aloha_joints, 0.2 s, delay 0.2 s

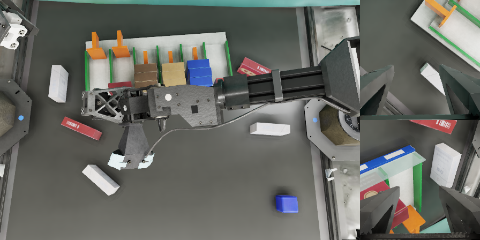R joints 2 30 -11 -17 34 -78, 4 146 132, 13 61 -78, -9 79 61, 37. L joints 44 -42 46 -1 60 1, 162 299 216, 31 -32 -90, -72 -69 -1, 42. Camera -137 -3 677, 21 -3 -98, 1 -100 4
[0.770, -0.742, 0.809, -0.010, 1.040, 0.023, 0.75, 0.043, 0.518, -0.183, -0.302, 0.589, -1.369, 0.66]

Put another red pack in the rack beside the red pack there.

[0.770, -0.742, 0.809, -0.010, 1.040, 0.023, 0.75, 0.138, 0.604, -0.239, -0.619, 0.595, -1.640, 0.76]
